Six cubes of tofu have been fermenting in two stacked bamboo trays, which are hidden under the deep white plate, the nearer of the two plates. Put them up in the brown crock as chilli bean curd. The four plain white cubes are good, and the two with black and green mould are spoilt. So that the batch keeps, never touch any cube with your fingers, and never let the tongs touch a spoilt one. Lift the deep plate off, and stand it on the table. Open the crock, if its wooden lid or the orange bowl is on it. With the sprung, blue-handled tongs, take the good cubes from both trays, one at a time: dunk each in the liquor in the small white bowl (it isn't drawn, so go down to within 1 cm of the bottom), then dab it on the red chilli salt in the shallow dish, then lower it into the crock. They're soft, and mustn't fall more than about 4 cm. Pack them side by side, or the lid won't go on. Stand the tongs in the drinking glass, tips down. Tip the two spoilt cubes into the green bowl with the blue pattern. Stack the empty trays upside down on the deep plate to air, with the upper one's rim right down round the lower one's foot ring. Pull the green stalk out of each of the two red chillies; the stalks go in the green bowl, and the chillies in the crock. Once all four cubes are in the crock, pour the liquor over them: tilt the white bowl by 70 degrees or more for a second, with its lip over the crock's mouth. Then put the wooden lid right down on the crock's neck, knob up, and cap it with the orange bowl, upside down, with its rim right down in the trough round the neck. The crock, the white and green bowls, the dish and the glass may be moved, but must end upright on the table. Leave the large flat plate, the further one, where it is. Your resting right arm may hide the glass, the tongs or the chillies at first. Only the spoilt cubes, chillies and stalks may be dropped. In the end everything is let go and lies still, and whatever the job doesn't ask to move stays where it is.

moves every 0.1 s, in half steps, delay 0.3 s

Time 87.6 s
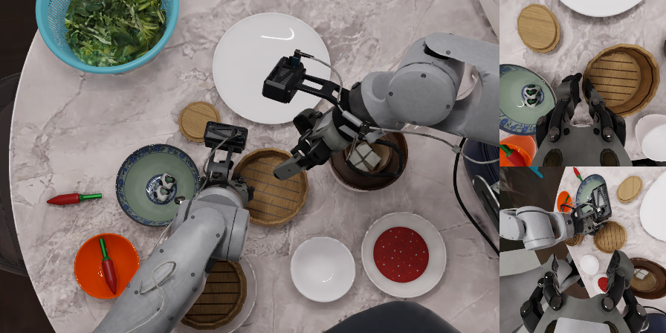C578 R513723297437575481541553574096e627667280 L492776301508587549598501482005e443708205

L480446496491488458496
L480460490488486442496
L468472487483482437496
L470474487484480435496
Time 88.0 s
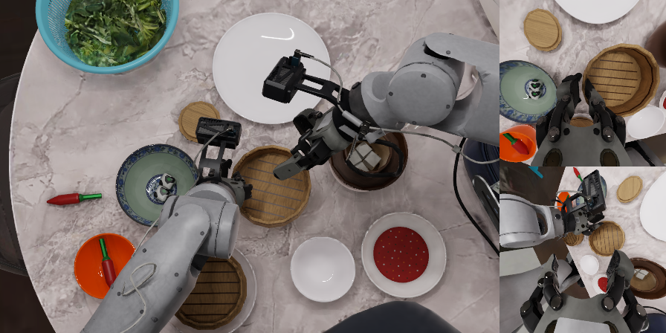C578 R513723297437575481541553574096e627667280 L493766299518587545598488484005e439707203

L470474487484480435496e505528456
L469476485483480437496e513528462
L471474485481480436496
L475472486484482435496
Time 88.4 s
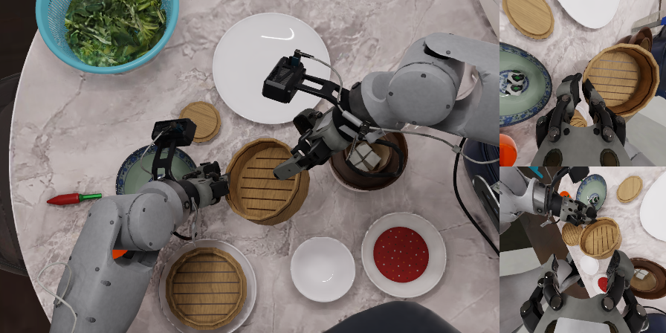C578 R513723297437575481541553574096e627667280 L490761297547578540586450495005e436709196

R489494501 L476472489484482435496
R481486501499500504500 L479472488481482436496
R462474501500500508500 L484466489483482437496
R451464504499502510500 L490462493484482435496
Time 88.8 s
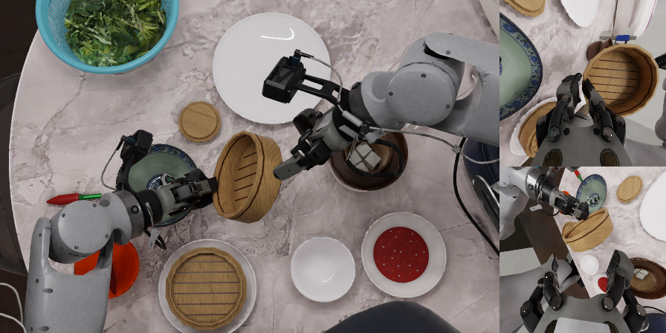C578 R513723297437575481541553574096e627667281 L485754293577551539549414515005e439715189

R444460505499502510500 L497458495482482434496
R444458505499502510500 L501454496482482434496
R444458505497502510500 L507448496484482435496
R444458505497500510500 L511446497484482435496
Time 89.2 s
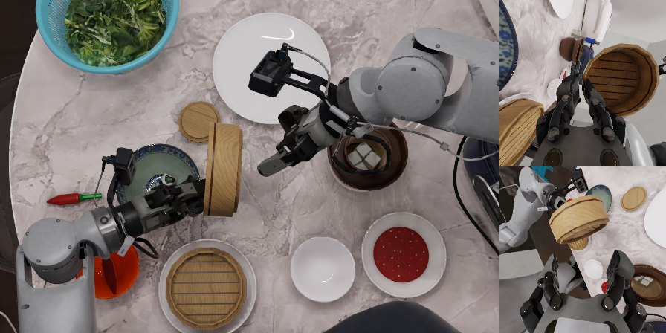C578 R506718297433572481539556573096e623666283 L484747290588517544504405530005e444719186

R449464504500500508500 L515446498486484440496
R455468504500502508500 L513450498487486444496
R468476501498502506500e481510509 L509464498490490462496
R479484502e486512506 L505478497495492476496
